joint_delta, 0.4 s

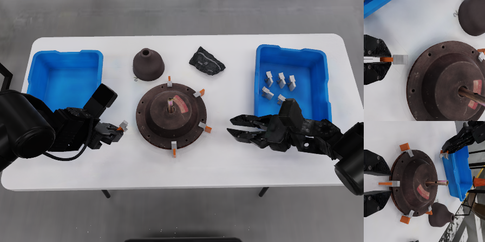R joints -10 -57 36 -104 -32 12 34, 424 -148 135, 35 76 -55, 91 -41 0, 25. L joints -37 55 -51 -110 64 63 7, 429 198 85, 31 -27 -91, -67 -75 0, 7. Camera 147 5 864, 38 -1 -93, -1 -100 0

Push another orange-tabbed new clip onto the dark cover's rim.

R500500500500500500500501 L516493456482449473480493
